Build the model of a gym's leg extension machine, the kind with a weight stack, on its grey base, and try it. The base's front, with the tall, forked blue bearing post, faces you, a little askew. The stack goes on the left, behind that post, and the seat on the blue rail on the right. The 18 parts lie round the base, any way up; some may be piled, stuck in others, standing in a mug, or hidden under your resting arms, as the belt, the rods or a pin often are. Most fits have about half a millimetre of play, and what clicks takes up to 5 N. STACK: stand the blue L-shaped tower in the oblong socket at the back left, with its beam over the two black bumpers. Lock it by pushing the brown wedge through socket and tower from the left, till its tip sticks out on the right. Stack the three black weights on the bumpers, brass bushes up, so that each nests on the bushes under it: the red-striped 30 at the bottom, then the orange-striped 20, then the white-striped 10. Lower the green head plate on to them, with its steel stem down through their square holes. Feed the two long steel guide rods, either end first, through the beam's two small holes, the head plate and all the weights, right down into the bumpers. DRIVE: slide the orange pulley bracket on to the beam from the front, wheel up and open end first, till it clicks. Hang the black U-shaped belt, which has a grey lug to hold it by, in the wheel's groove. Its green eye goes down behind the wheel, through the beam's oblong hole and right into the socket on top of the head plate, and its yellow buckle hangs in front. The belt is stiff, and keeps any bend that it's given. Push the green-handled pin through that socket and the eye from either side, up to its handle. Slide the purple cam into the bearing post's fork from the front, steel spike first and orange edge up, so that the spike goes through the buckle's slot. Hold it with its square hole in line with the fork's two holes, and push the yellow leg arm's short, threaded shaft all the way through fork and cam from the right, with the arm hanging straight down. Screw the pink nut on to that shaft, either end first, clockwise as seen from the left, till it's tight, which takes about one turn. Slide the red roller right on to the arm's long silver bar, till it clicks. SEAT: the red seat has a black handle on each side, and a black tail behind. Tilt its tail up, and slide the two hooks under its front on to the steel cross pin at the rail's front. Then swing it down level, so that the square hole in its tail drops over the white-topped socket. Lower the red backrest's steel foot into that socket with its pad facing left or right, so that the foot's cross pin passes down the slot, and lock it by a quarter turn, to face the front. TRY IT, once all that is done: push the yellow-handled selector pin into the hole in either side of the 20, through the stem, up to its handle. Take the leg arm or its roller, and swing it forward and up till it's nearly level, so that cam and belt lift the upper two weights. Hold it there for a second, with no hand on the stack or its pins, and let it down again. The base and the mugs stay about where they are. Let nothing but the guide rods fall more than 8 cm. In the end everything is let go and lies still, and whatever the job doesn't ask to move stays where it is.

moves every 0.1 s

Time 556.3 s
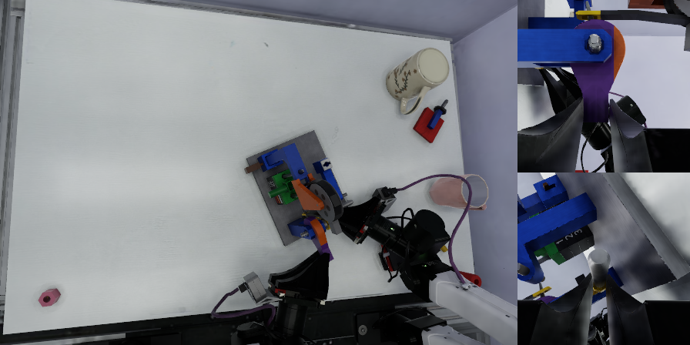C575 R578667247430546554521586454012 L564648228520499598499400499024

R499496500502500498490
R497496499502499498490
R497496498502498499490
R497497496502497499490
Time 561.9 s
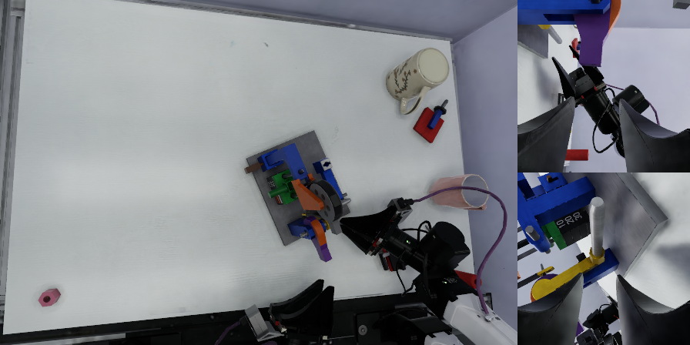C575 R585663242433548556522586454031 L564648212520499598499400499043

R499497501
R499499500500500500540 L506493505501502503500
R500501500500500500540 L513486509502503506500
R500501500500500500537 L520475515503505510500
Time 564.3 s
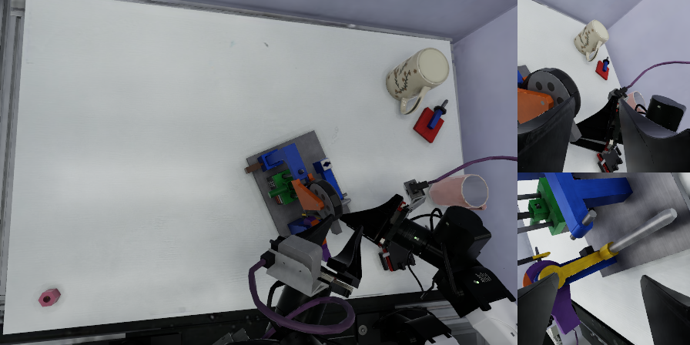C575 R583654244438560551561577483078 L552603246543501590565430470043

R505487491506491482500 L459493515509503516500
R504487490506490482500 L458498512509502517500
R504487490506490482500 L459500511509502517500
R504488489506490482500 L459501509509503517500
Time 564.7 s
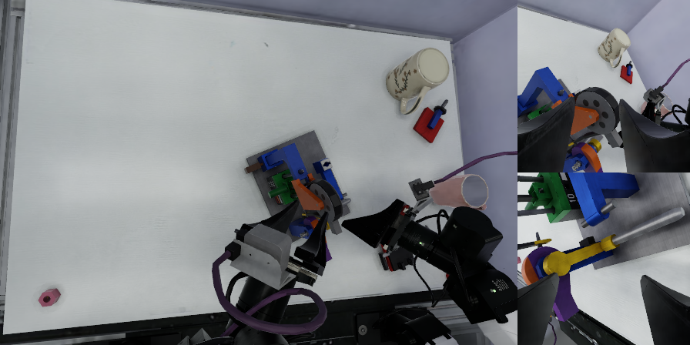C575 R583650242442565549573569495078 L538603251542503591575442468043

R504489489506491482500 L458502508508503518500
R504489489505491483500 L459503506508504518500
R503489490506492482500 L459504503507504518500
R502489490506492482500 L459507501506505518500
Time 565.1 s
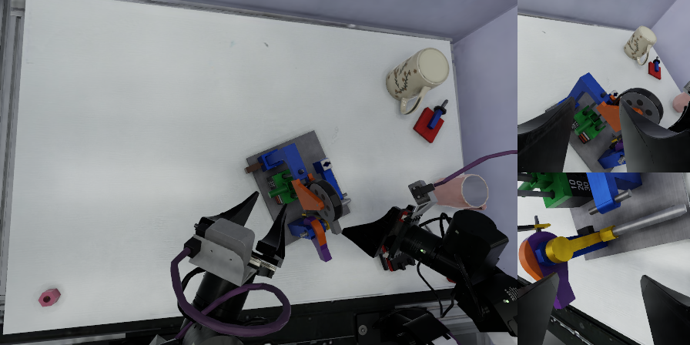C575 R582647239446570547581558506078 L524605253540506591583456466043

R501489490507492482500 L461509500505505517500
R501489492507493482500 L461512497503506517500
R501489493508493482500 L463514495502508517500
R500490494508494482500 L465514493502508516500
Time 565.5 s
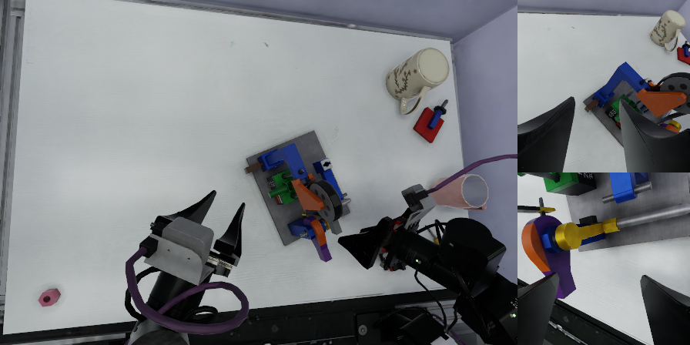C575 R580644236452574546587546518078 L509609253539512591589469466043

R496489495510494481500 L466516490501509514500
R493489495512494479500 L468518486499510513500
R487487496515494478500 L475515486499510511500
R485486498517495478500 L484511487500510508500
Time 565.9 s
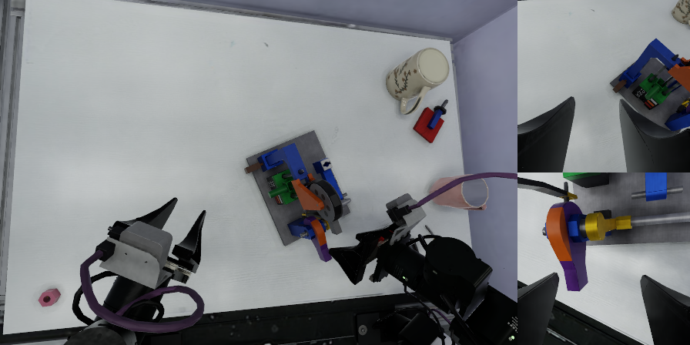C575 R573642232457576548590529533078 L497614250540520589591477464043

R486485499519497479500 L496506491501509505500
R489484501519499482500 L501502494502507503500
R494485503517501485500 L503498498503505502500
R498490509514503489500 L501495500505503502500
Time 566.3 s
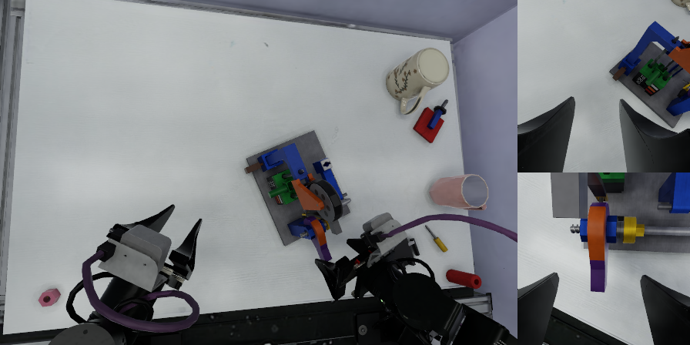C575 R566639230463574556589511543078 L497616248544524586589479460043

R500494513512503491500 L500494501505502501500
R500496514510503493500 L500493502505502501500
R498494512509503496500 L500493502505502501500
R498494512507503498500 L499492503505501500500
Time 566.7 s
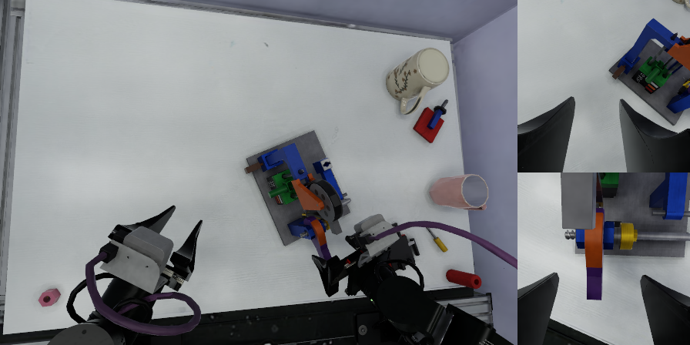C575 R566641231469574560590503543078 L497617248546523586589480458043

R498494513506503499500 L499493503504500500500
R499496514506503500500 L499494502503500500500
R499497515506503500500 L500496502
R500496513506503500500 L500497501
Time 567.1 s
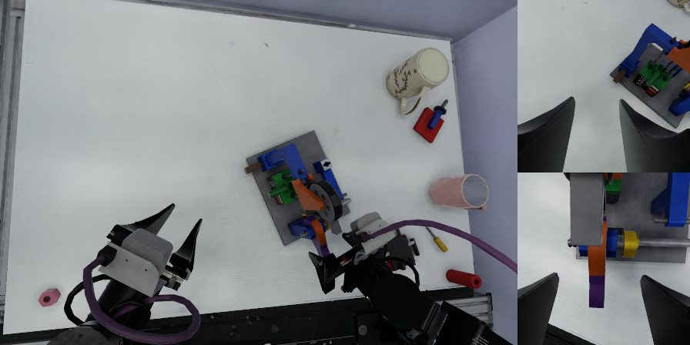C575 R564641233468573561590503544078 L497615248546521586588482457043

R502497511505503499500
R503498508504503499500
R504498507503503498500
R505497507503503498500
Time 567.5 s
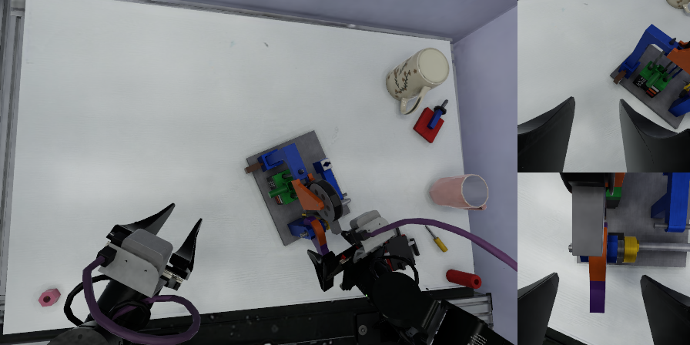C575 R564641234468572561590503544078 L497615249546521586588482457043

R505498506503503498500
R504497505503502499500
R503497504503502499500
R502497503
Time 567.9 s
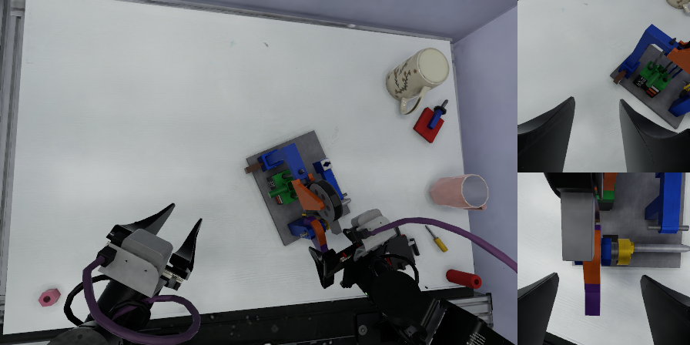C575 R565641235470571563591501542078 L497615249546521586588482457043

R501498502
hold
hold
hold
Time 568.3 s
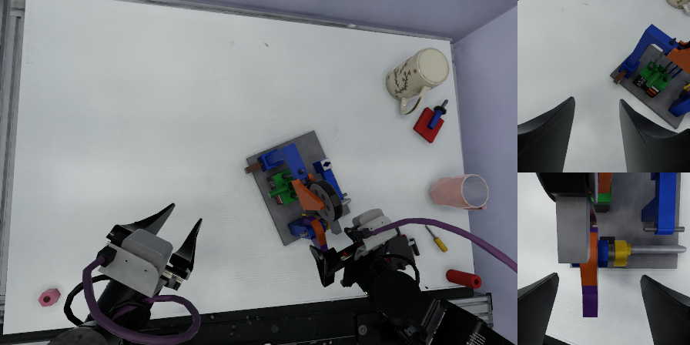C575 R565641236471571564591500541078 L497615249546521586588482457043

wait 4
R498502501
R497504504
R496506506
R496509507
R497510505
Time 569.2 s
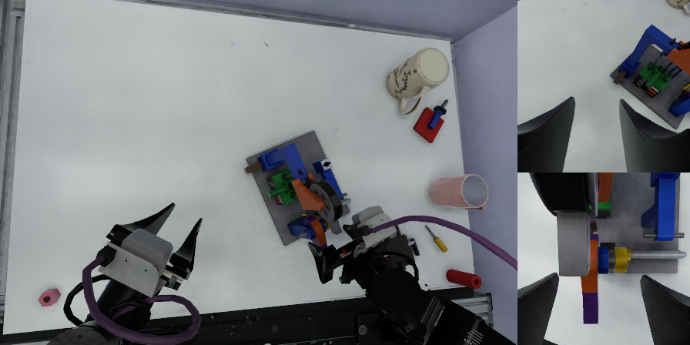C575 R564641237470569566591501541078 L497615249546521586588482457043

R497511505
R497512504
R497512504
R498512501
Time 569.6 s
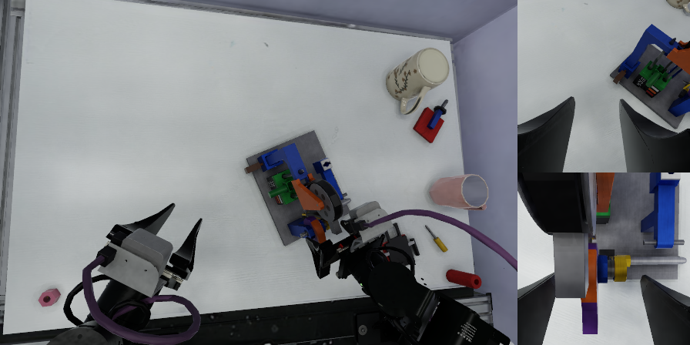C575 R564641239471569566592500540078 L497615249546521586588482457043

R498511499497499499500
R499510498497499499500
R500510498497499499500
R500510497497499499500
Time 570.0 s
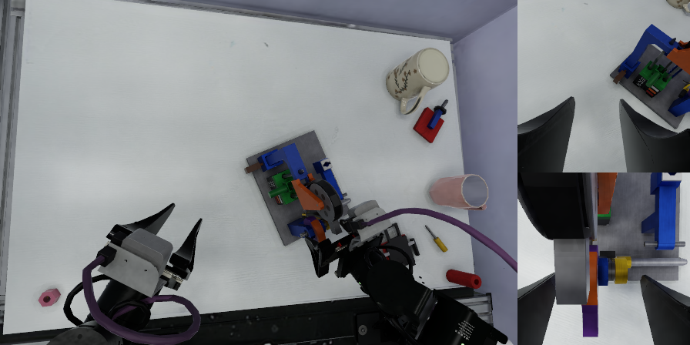C575 R563642240470569566591500540078 L497615249546521586588482457043

R500509497497499499500
R500509497
R500507498
R500504498
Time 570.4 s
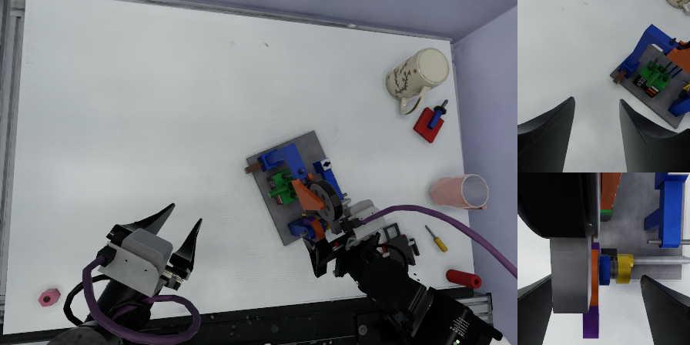C575 R563644239471571564591500541078 L497615249546521586588482457043

hold
hold
hold
R500499500500500500495
R500499500500500500495
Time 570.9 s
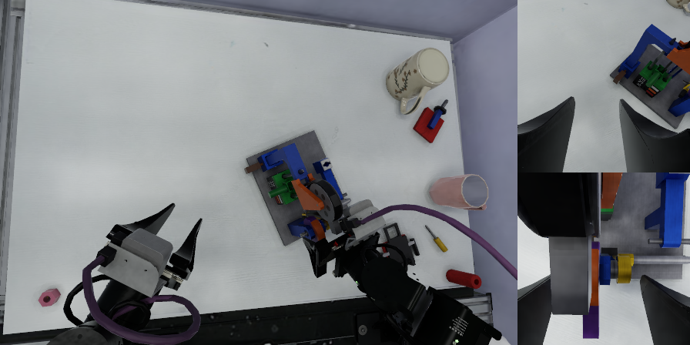C575 R563644239470571564591500541077 L497615249546521586588482457043

R500499500500500500490
R500500500500500500490
R500499500500500500490
R500499500500500500490
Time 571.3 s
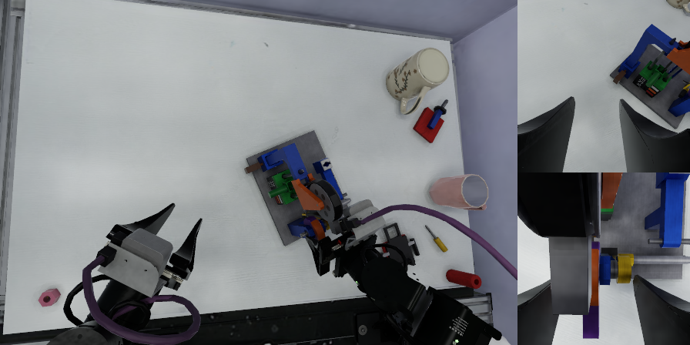C575 R563644239470571564591500541063 L497615249546521586588482457043

R500499500500500500490
R500500500500500500490
R500499500500500501490
R500499500500500500490
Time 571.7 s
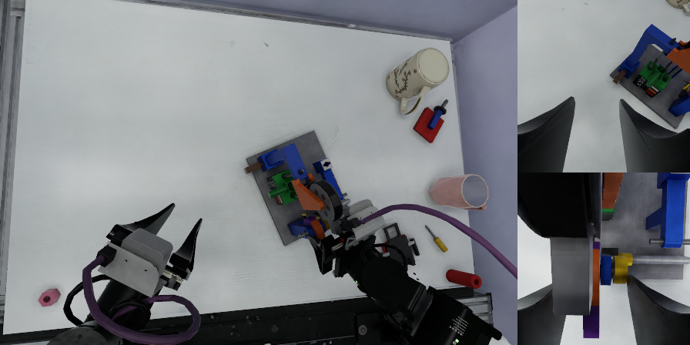C575 R563644239470571564591501542051 L497615249546521586588482457043

R501500500501500500490
R502500501501501499490
R502500501501501499495
R502500501501501499495
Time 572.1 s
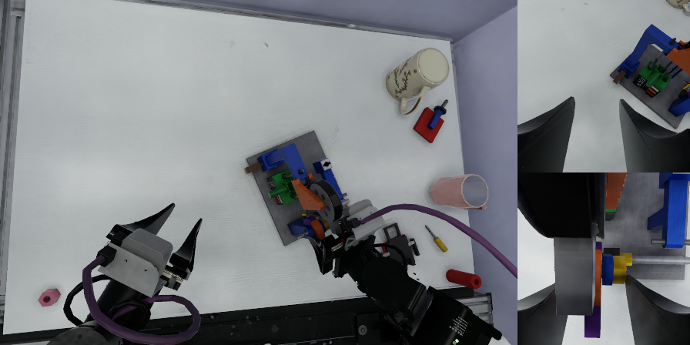C575 R563644239469571564591502542049 L497615249546521586588482457043

R502500501501501499495
R503500501501501499505
R503500501
R503500501
R503500501
R503500501
R503500501
R502500501
R502500501
R502500501
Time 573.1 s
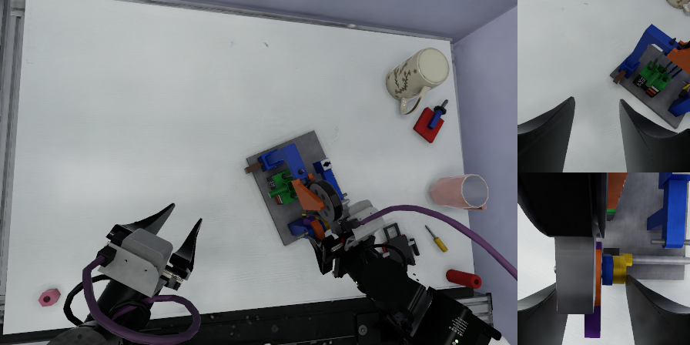C575 R563644239469571564591501542049 L497615249546521586588482457043

R502500501
R502500501
hold
R502500500500501500527
R502500500500501500527
R501500500500500500521
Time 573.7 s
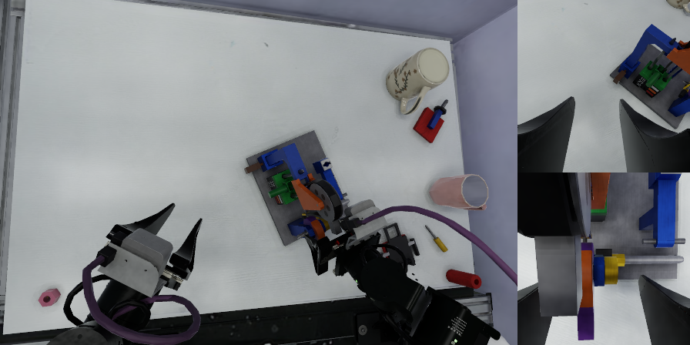C575 R564644240473570566592498539075 L497615249546521586588482457043

R496499497498498502500
R496493490497497503500
R497487483497496503500
R500480478498496503500
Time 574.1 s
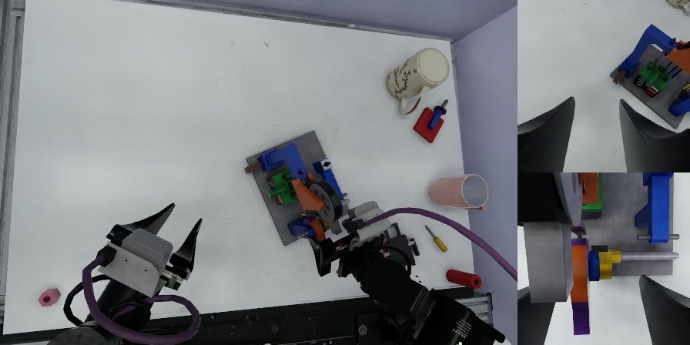C575 R566643239474570566592497539075 L497615249546521586588482457043

R500475475498497503500
R499476476498497503500
R499477480498499503500
R498483487498500502500
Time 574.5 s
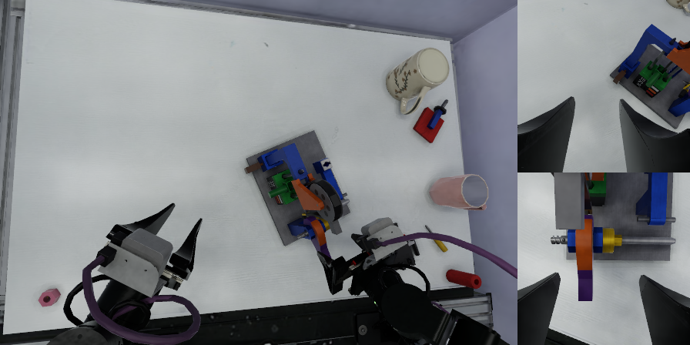C575 R568638232472570565591498541075 L497615249546521586588482457043

R496488492
R494491496
R493492498499499503500
R491491498500499503500
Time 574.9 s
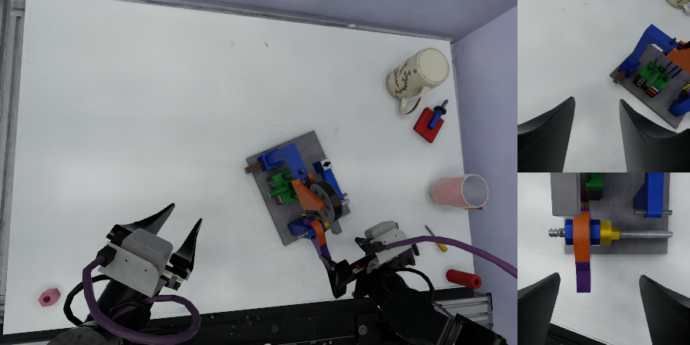C575 R569637231473571565591497541075 L497615249546521586588482457043

R491491499500499504500
R491492499500499504500
R494496499
R496499499
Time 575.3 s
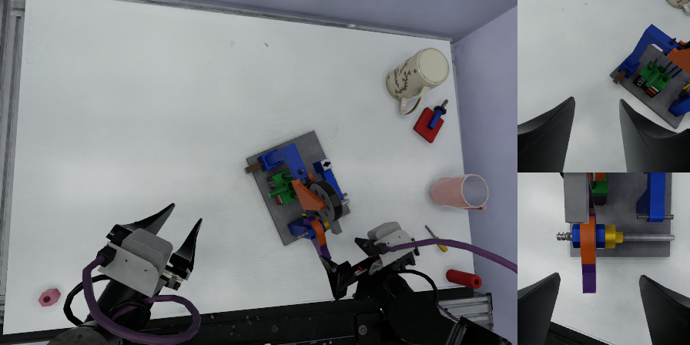C575 R568635231471570565591500540075 L497615249546521586588482457043

R497501499
R497501499
R497501499
R498500500
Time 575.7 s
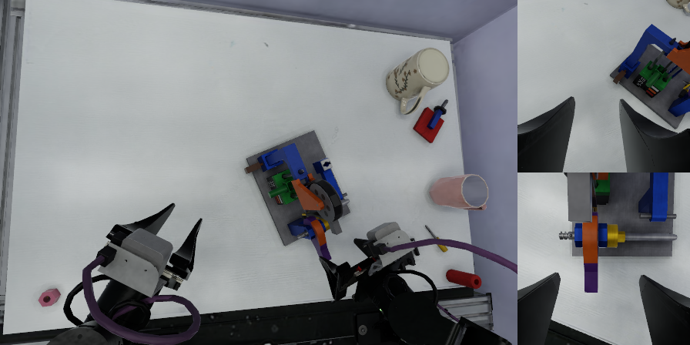C575 R567635231471570565591500541075 L497615249546521586588482457043

hold
hold
hold
hold
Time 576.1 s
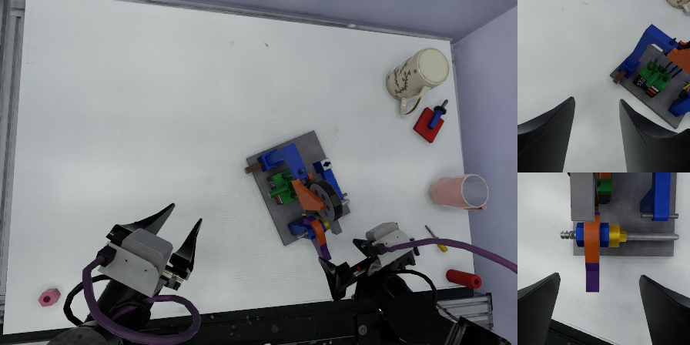C575 R567635231470571564591501541075 L497615249546521586588482457043

R502490497501497504500 L493508503497497503513
R506480494501495508500 L486516507495495507513
R510468488502491512500 L477526509491493511509
R514459483504488515500 L469533511489491515500
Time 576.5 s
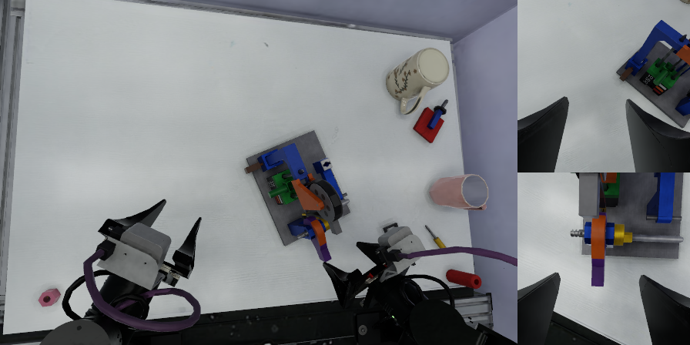C575 R568629229461567564589509545075 L494618250542526587591484461056

R513465483504488512500 L470532508489491514500
R513469479504486510500 L469533504488492515500
R513473477505485508500 L468533501487493516500
R512478479504486506500 L470527500489494514500
